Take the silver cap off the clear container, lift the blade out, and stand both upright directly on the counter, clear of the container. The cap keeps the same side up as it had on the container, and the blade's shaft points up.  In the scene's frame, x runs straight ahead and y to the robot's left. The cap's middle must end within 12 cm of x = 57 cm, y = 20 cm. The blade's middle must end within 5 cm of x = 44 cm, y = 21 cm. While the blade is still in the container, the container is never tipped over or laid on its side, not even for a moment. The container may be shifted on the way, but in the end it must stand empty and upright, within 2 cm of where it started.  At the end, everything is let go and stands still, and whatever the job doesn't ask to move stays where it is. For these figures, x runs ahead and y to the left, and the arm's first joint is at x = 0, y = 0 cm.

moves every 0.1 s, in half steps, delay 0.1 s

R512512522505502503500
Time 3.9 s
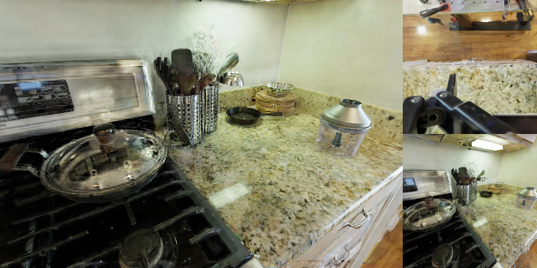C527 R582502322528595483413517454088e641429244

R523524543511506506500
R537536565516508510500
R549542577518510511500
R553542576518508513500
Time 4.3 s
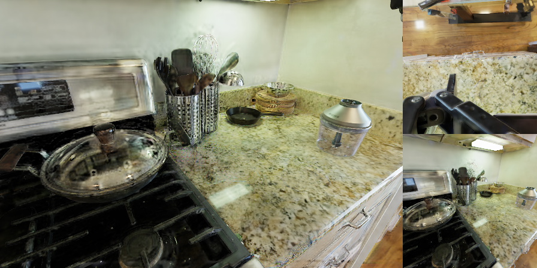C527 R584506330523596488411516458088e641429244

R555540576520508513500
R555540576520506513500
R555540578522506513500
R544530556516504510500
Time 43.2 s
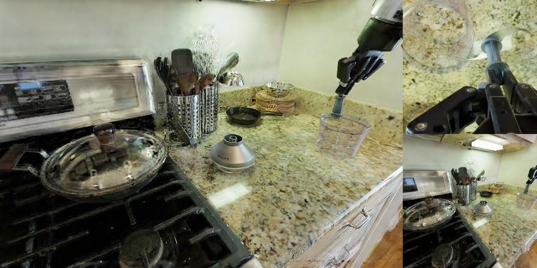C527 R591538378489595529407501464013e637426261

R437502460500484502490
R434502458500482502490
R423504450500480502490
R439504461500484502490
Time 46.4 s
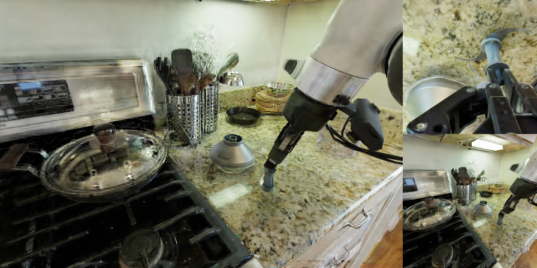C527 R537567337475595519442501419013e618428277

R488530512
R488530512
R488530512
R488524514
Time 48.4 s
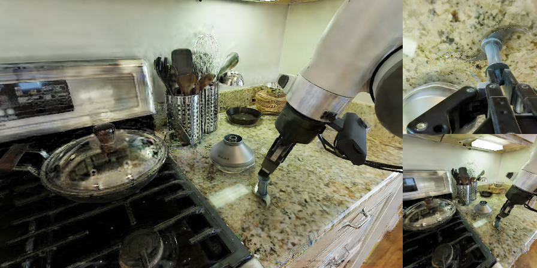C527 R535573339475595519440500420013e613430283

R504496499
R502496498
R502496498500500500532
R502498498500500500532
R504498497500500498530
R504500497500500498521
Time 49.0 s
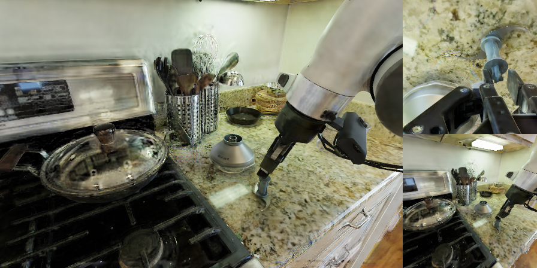C527 R535572339474595519441500420031e613430283

R506502497500500498513
R506502497
R506502497
R504502497
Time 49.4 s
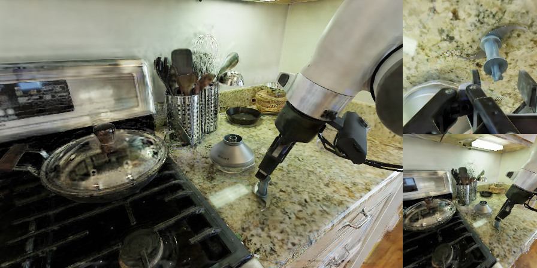C527 R535572339475595519441500420044e614430283

hold
hold
hold
hold
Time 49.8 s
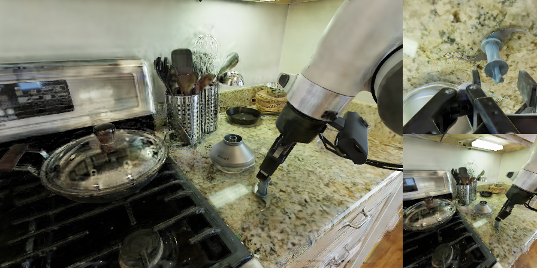C527 R536572339475595519441500420044e614430282

hold
R500476498
R500452500
R507416495
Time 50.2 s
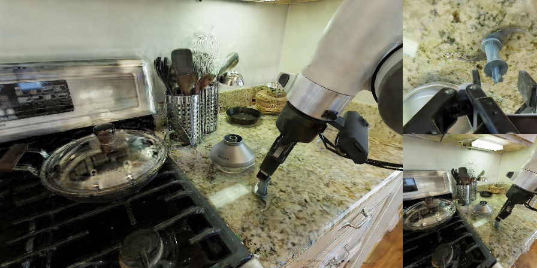C527 R536571339476595519440500420044e616429280

R514388488
R527380479
R538382470
R534420472
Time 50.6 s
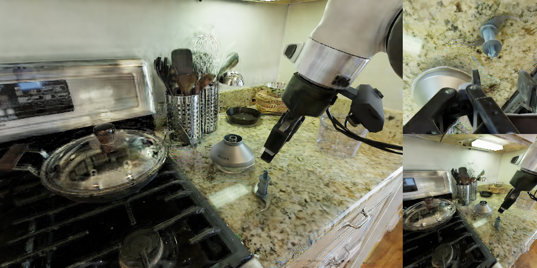C527 R537555337476595519439500421044e625427270

R525456478
R514486488
R505502495
R500508500
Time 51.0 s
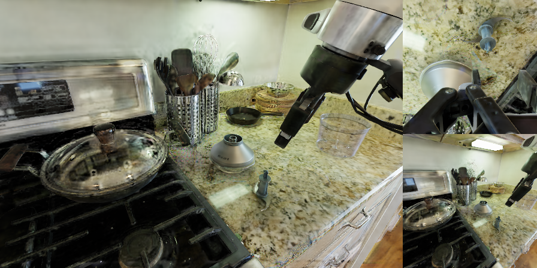C527 R541549335476595520439501421044e633426261

R496506501
R496506503
R496504503
R496504503
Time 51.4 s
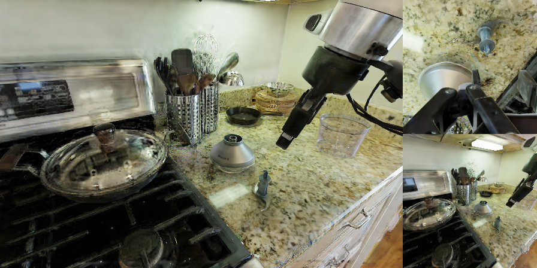C527 R541549334475595519440500420044e633426261

R494504503
R494502503
R495500505
R495498505
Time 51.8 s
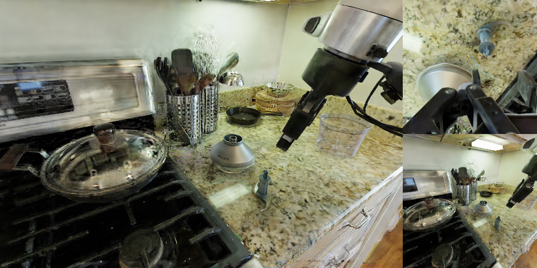C527 R541550334476595518441500419044e633426261

R495498505
R495498505
R497498505
R499500504
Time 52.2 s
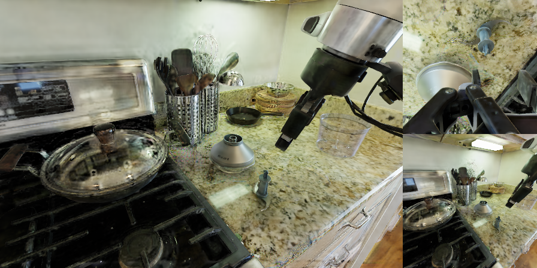C527 R540550334475595519441500419044e632426262

hold
hold
hold
hold
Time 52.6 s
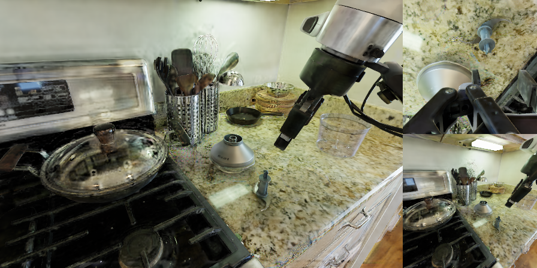C527 R540550335475595519441500419044e632426262

hold
hold
hold
hold
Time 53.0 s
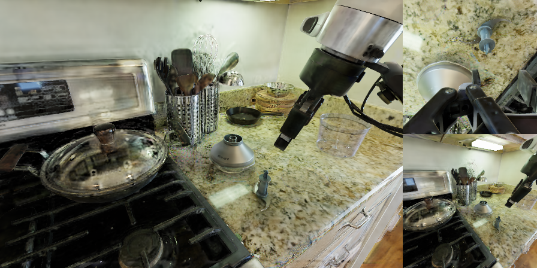C527 R540550335475595519441500419044e632426262

hold
hold
hold
hold
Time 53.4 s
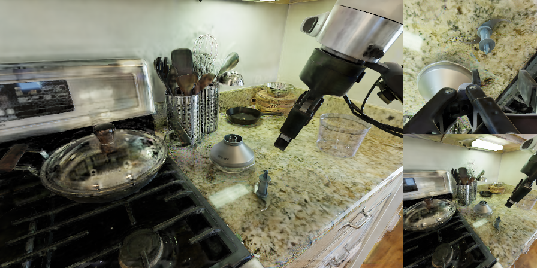C527 R540550335475595519441500419044e632426262

hold
hold
hold
hold
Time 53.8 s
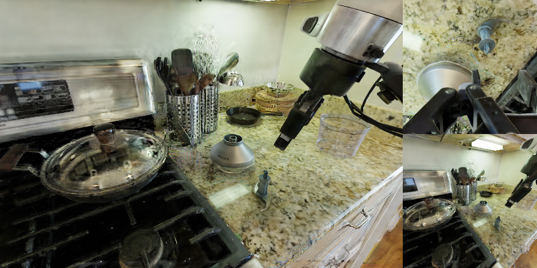C527 R540550335475595519441500419044e632426262

done
